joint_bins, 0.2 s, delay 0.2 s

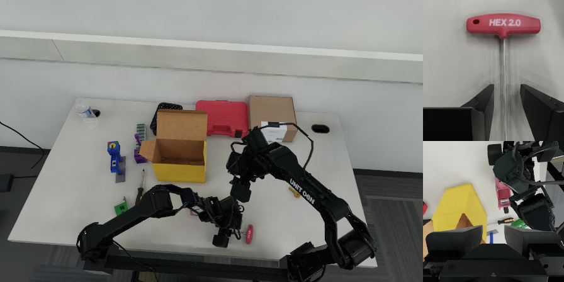R joints 34 85 66 -49 -20 -39, 244 -99 335, 10 49 -87, -98 22 1, 30. L joints -66 151 78 8 17 29, 158 -124 18, -8 -50 -86, -99 15 1, 24. Camera -138 -41 1136, 55 3 -84, 9 -100 2

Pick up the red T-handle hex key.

128 128 128 128 128 128 96 128 129 129 129 128 128 69
